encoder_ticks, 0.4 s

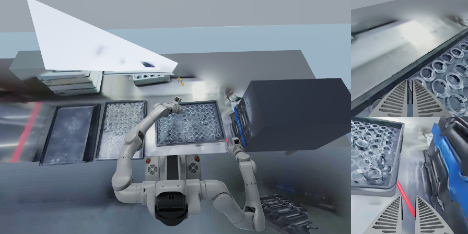R joints -128 -35 43 -139 42 -67 5, 393 -466 47, 66 -6 -75, 5 -99 13, 30. L joints 20 8 66 -55 -67 49 11, 734 -103 57, 54 -37 -76, -57 -82 0, 9. Camera -119 -18 1401, 49 -2 -87, -5 -100 0
597,1654,2534,462,2523,1291,2108,30,2272,2141,2803,1422,1290,2611,2172,9

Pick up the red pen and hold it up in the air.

595,1653,2530,466,2516,1298,2110,30,2272,2138,2801,1425,1289,2614,2178,0
